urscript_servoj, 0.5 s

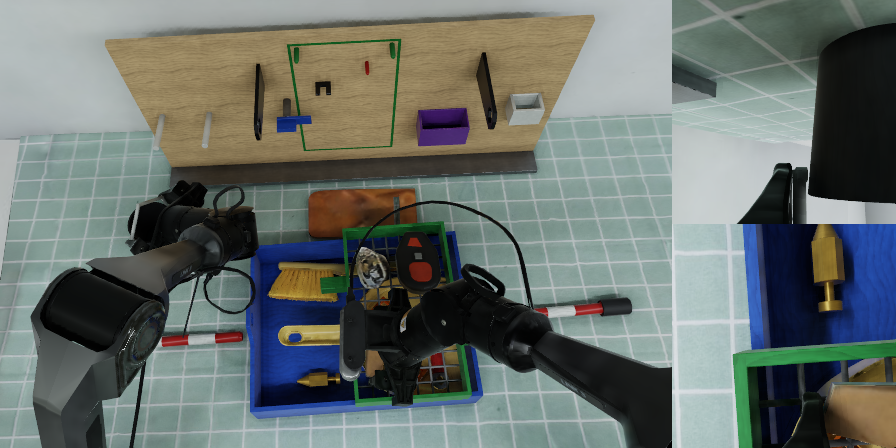R joints 43 94 -50 26 38 -65, 198 -35 80, 0 35 -94, 100 -1 -1, 56. L joints -26 122 -70 68 63 47, 420 311 61, 37 74 -56, -89 45 0, 84. Camera 12 -9 858, 45 3 -89, 0 -100 -4
servoj([0.7449, 1.6363, -0.8789, 0.4509, 0.6686, -1.1351]) # right
rq_move(114) # right
servoj([-0.4499, 2.1270, -1.2133, 1.1841, 1.0940, 0.8153]) # left
rq_move(43) # left

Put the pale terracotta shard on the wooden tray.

servoj([0.6892, 1.5892, -1.1231, 0.3121, 0.9336, -0.8978]) # right
rq_move(216) # right
servoj([-0.4482, 2.1318, -1.2201, 1.1711, 1.0989, 0.8256]) # left
rq_move(1) # left
